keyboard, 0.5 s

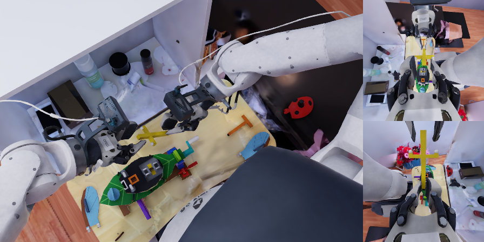R -36 746 206, -71 44 -54, -55 12 83, 9. L -101 683 174, 73 54 41, 55 -12 -83, 34. Camera 1150, 0 95 30, 100 0 0

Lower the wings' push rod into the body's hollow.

R> x9 L> x34
